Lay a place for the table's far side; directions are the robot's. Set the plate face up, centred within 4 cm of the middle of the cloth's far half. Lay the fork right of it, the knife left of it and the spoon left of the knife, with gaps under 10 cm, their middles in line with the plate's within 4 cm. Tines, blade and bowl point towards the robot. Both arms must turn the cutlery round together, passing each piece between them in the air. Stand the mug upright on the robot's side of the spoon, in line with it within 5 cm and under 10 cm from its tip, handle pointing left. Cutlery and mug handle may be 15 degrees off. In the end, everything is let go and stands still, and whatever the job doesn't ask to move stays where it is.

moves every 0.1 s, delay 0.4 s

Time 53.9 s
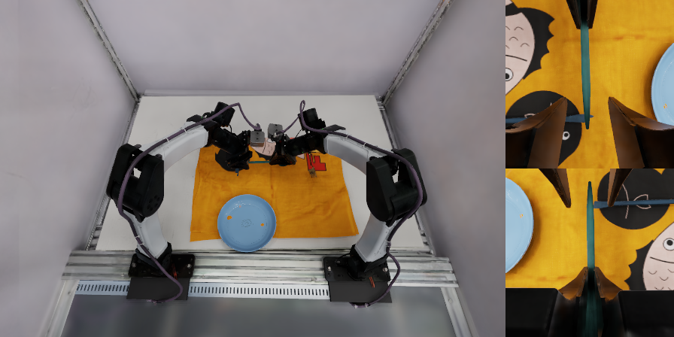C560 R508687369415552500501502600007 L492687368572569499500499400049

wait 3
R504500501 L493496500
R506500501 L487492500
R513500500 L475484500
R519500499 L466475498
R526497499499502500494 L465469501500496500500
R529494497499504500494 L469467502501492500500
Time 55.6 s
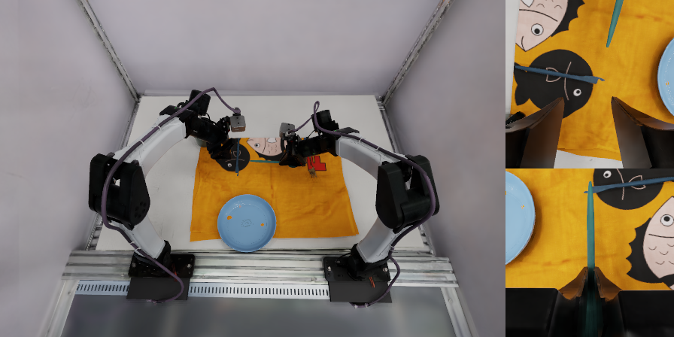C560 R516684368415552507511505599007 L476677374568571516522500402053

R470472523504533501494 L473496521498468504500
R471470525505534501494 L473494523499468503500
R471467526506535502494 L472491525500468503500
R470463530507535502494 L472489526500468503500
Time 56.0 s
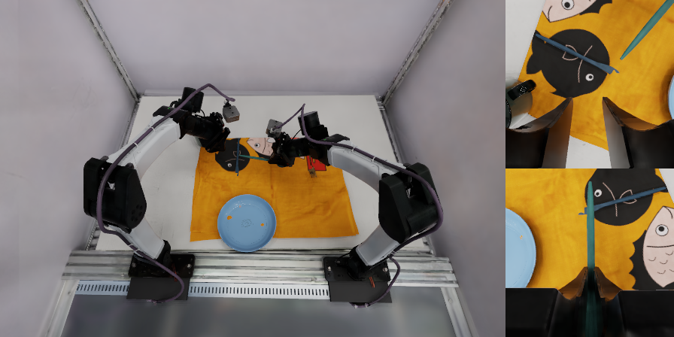C560 R505681368419555520528505596007 L469676379559575531548499412034

R469463532507535503494 L472487528500468503500
R470468532506535503494 L473489529500468503500
R473474529505534502494 L472495526497468503500
R476476526504534501494 L471503523494467503500
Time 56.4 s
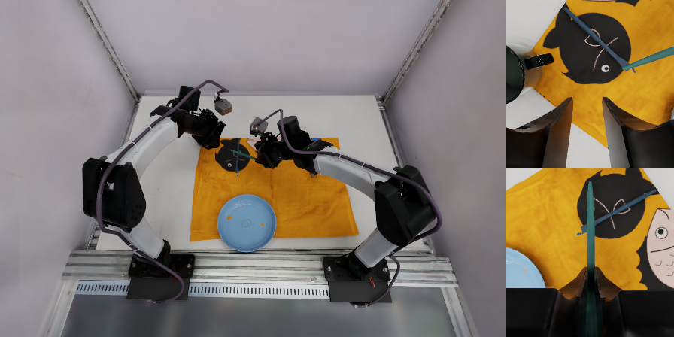C560 R493678368429558540552504586007 L460676385543579544573498432033

R480478523504532501494 L470506521493467503500
R483481521504530501494 L469505520493467502500
R488486519504528501494 L469505519493467502500
R490488518503526501494 L469505518493467502500
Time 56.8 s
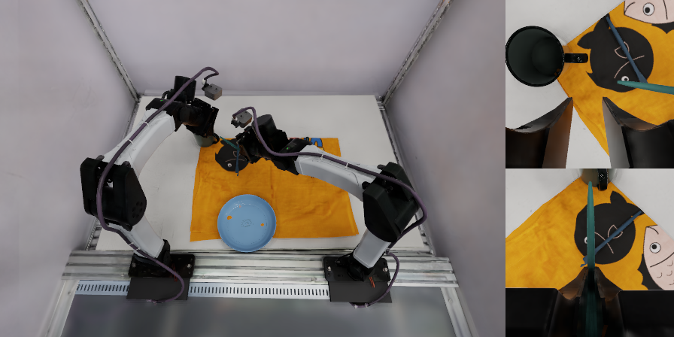C560 R481673373440556557570502571007 L454671393528579555589501454033

R491492516504525501494 L472507514493471502500
R491494515504524501494 L475509510493475502500
R492500514504524501494 L477510507494478502500
R494504513504525501494 L479509508494480502500
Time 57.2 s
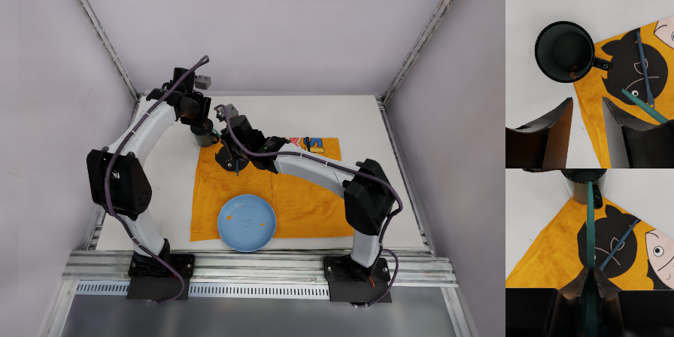C560 R473672375453556568583501556007 L447670400512581557598499481033

R498509513505526501494 L480510508495480502500
R502512512505527500494 L480511509495481502500
R505513511506527501494 L480514506495481502500
R507512511506528501494 L480515506495481502500
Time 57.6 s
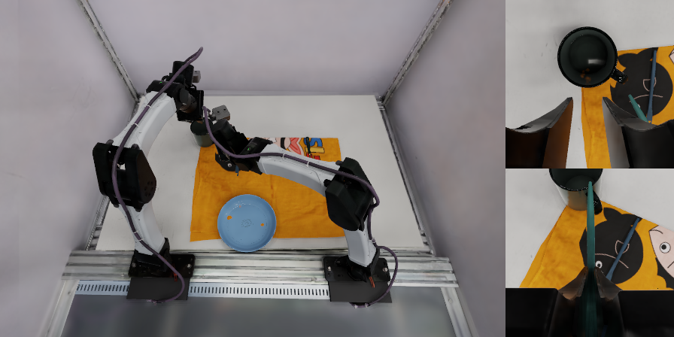C560 R468675377463557573589501545007 L443671403501583556600499499033

R509511510507528501494 L482516505495481502500
R510510510507527501494 L484516504495482502500
R511510508507526501494 L486516503496483502500
R511511508507525500494 L487516501496485502500
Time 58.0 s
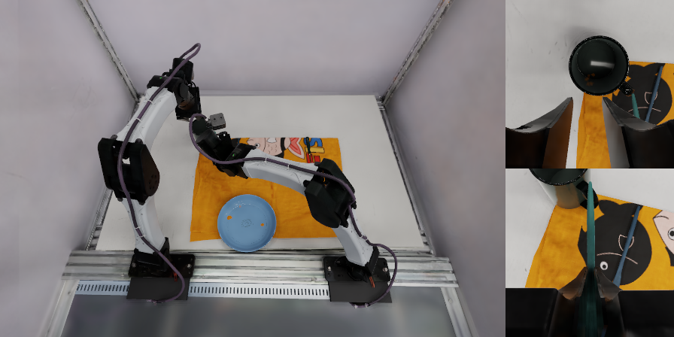C560 R465684377478558578596499528007 L439672406493585553599498515033

R511514508507520500494 L488515500496486503500
R510515507508515500494 L489513501497488503500
R511511506507510499494 L490511500497490503500
R510509506508508499494 L491511499497492503500
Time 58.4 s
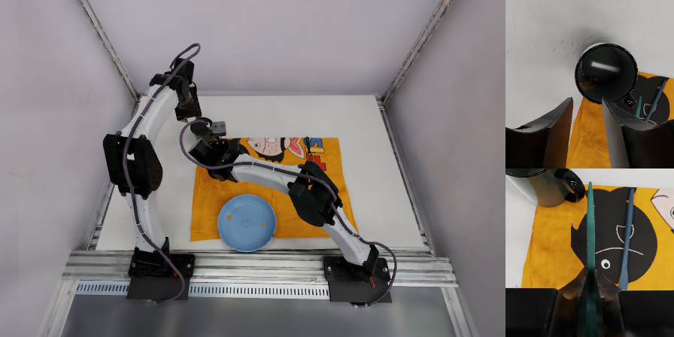C560 R465693378493558581600499509007 L437675408487586549596498528033

R508509507508507499494 L491510499497493503500
R507507507508507499494 L492510500498494503500
R506506507507506499494 L492511500498494503500
R506503507507506499494 L492511500498495503500
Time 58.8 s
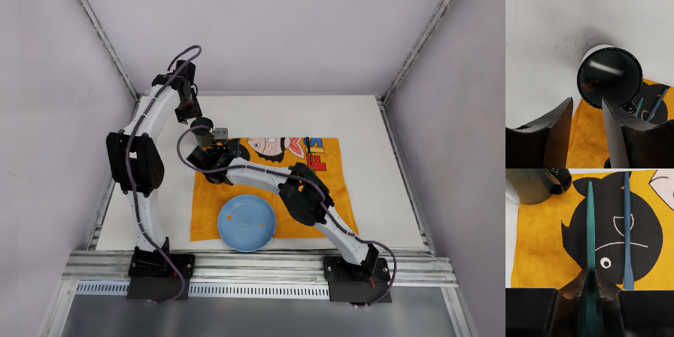C560 R466700378500559581600499500007 L436678408483587547593498537033

R507500506507506499494 L492512500498495503500
R507500506507506499494 L492513499497496504500
R507501506507506499494 L492515499497496504500
R508501506507506498494 L492515499497497504500
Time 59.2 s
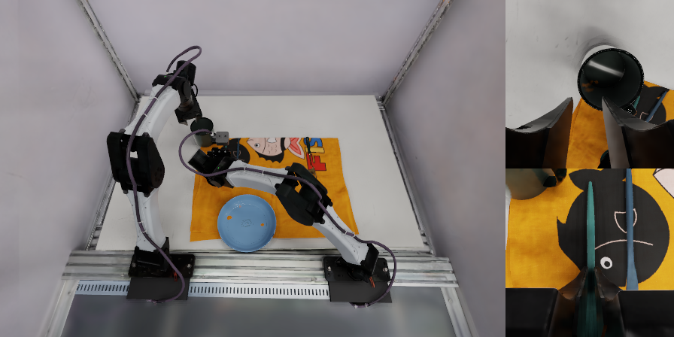C560 R466705378501558581600499500007 L436678408482587546592498540033

R508502506507506498494 L493516499497497504500
R508503506507506498494 L493517499497497504500
R508503505506505498494 L493517499497497504500
R508502504506505497494 L493517499497497504500
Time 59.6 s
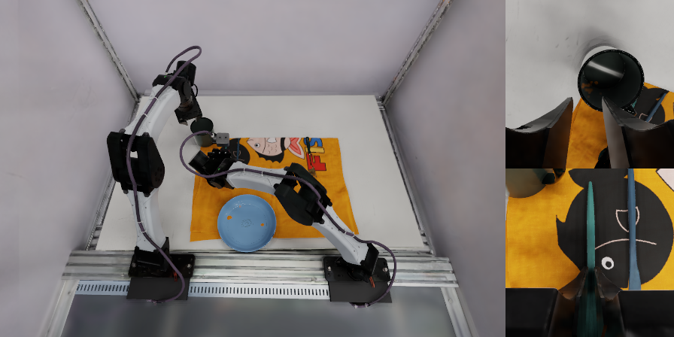C560 R466707378500558582600500499007 L436678408482587546591498541033

R509502503505505497494 L493516499497498503500
R509501503504505496494 L493516500498498503500
R509501503504505496494 L493515500498498503500
R509501503504505496494 L494514500498498503500
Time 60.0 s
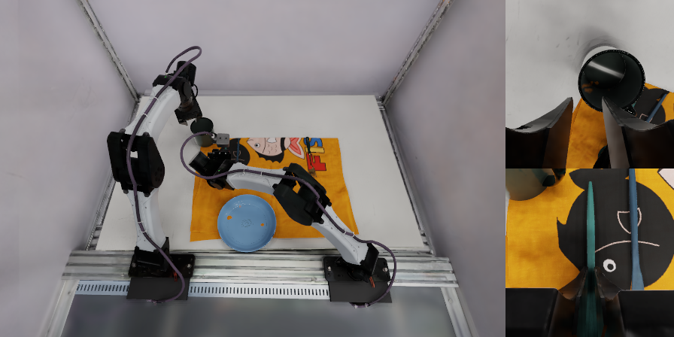C560 R466707379500556583600502499007 L436679408481587545591498541033

R509500503504504497494 L494511500498498503500
R508499503503504497494 L495508501499498503500
R506499502502503498494 L496504500
R504498502 L497501500
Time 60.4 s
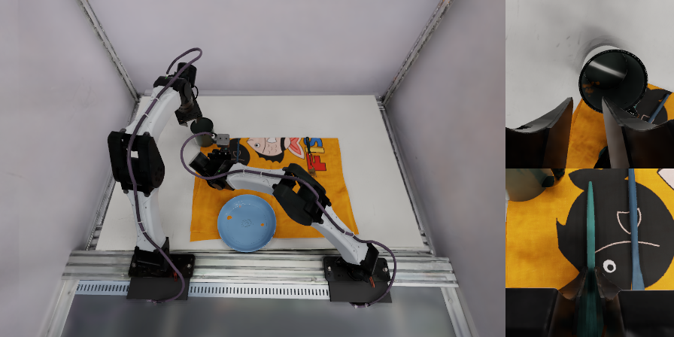C560 R466708379501556583600501498007 L435680408481587545591499542033

R502497501
R501497500
R500497501
R499498501
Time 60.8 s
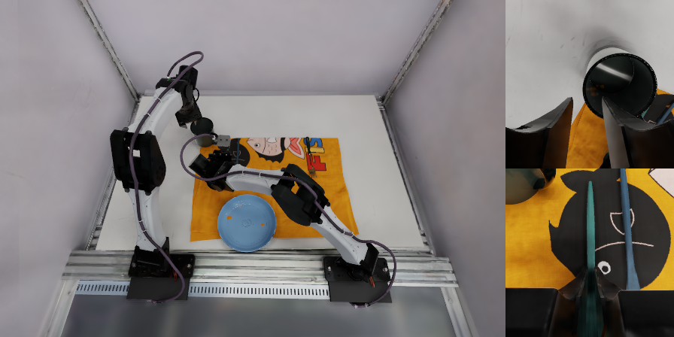C560 R468708379505553584600499495007 L434683408478587543590502543033

R499498500
R499497500
R499498500
R499498500
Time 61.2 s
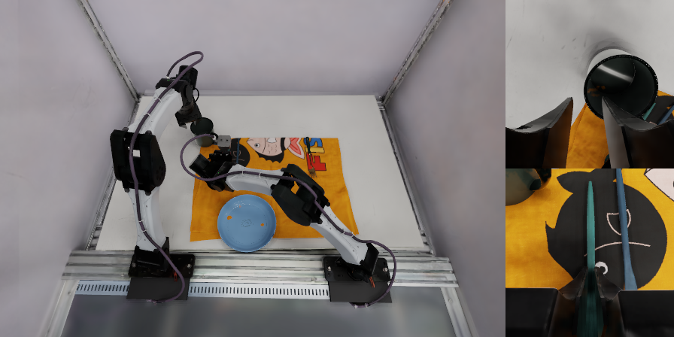C560 R468708379506553585600498494007 L434683408477587543590502543033

R499498501
R499498500
R499498500
R499498501
R499498501
R499498501
R499498500
R499498501
R499498501500499501524
R498498501500499501524
R499498501500499501521
R498498500
R498498500
R498499500
R498498500
